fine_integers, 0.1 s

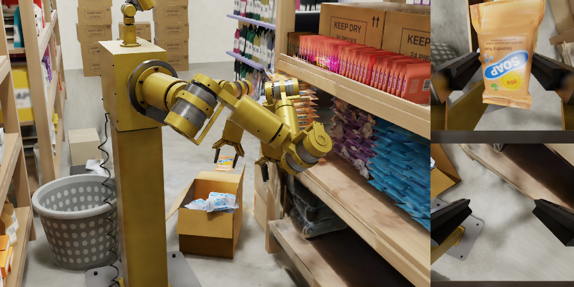R 394 -273 -27, 21 11 -97, 47 -88 0, 91. L 366 153 -103, -13 24 -96, 83 -50 -24, 70. Camera -385 -1592 687, 35 87 -34, 93 -38 0
39416,-27336,-2721,-29713,-7393,-3548,9100,36641,15288,-10278,-24998,-13892,-51,7014

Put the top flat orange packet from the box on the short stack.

36924,-23597,-2967,-28883,-8993,-3934,9100,36786,15137,-10185,-24932,-13889,-149,2972
